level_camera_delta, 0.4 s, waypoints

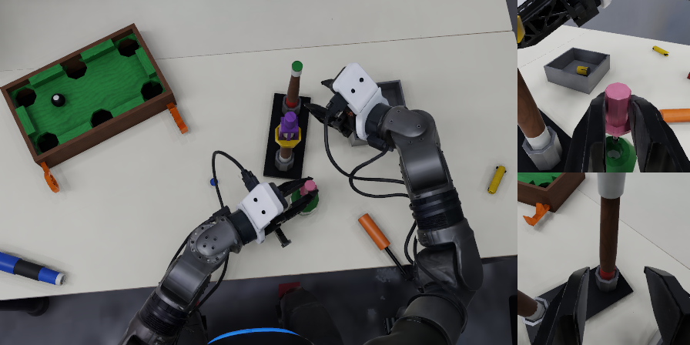R 92 825 347, -69 49 54, 61 -1 79, 37. L 74 846 206, 83 16 53, 54 -1 -84, 16. Camera 946, 0 96 26, 100 0 0

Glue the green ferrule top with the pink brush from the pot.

R500500500500500499501 L500528500500500500484
